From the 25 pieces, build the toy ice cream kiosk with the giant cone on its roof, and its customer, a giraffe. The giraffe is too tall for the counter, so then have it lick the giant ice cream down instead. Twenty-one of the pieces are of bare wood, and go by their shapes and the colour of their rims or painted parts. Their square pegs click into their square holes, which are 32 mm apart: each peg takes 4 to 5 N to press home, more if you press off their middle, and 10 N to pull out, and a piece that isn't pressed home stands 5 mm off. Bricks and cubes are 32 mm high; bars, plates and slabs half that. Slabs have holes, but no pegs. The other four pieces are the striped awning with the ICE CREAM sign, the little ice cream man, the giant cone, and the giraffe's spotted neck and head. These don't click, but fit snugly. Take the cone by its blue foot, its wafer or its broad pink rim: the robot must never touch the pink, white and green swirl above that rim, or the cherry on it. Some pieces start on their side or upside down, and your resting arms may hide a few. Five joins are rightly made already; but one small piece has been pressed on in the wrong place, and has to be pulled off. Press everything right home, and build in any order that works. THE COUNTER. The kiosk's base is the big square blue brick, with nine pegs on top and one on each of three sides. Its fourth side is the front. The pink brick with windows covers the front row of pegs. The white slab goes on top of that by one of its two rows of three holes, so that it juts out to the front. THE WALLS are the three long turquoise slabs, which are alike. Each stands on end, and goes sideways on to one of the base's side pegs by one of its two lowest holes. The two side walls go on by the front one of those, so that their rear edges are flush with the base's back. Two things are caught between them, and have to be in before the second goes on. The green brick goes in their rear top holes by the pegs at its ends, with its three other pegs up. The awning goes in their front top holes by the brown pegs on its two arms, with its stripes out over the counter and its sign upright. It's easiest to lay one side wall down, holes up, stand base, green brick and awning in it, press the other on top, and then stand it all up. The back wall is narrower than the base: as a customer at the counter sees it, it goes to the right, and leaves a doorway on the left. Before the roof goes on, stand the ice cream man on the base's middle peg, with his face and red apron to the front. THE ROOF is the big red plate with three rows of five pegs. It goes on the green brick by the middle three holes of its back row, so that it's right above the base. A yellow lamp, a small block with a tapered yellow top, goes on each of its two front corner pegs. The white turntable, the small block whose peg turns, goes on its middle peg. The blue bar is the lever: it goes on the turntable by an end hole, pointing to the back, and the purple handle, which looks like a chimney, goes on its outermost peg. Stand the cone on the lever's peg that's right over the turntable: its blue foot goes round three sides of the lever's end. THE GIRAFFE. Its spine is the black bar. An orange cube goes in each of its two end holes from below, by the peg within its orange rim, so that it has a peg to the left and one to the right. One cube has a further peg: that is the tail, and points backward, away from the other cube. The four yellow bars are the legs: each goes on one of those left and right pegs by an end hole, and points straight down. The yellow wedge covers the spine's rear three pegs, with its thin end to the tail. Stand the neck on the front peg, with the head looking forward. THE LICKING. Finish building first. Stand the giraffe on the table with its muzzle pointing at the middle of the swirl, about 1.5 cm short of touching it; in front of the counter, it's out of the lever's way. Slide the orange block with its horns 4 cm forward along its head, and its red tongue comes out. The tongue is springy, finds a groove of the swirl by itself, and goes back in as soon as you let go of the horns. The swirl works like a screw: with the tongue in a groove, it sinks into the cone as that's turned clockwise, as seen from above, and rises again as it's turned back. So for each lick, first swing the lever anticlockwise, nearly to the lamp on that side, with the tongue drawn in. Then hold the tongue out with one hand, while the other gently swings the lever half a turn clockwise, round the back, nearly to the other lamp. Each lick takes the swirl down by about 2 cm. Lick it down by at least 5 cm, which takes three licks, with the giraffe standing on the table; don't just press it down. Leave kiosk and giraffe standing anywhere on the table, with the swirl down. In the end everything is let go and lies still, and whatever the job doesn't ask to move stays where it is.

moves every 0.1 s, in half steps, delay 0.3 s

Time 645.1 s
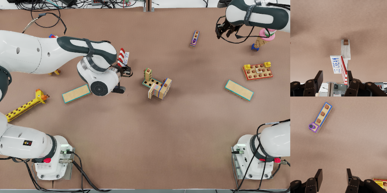C570 R599715418499600500597501523050e627602310 L458735384511571570401501516051e385602301

L494514500
L496508502
L498504504
L498502504
